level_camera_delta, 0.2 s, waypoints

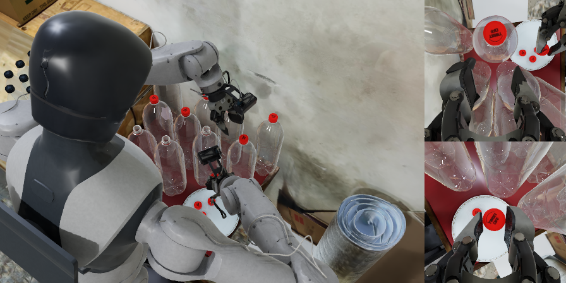R 8 1145 646, -30 70 65, 90 -1 43, 29. L 60 1020 757, 40 84 -36, -67 0 -74, 43. Camera 1356, 0 82 57, 100 0 0

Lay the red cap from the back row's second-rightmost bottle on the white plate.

R497538489500503501471 L506504497504507504501
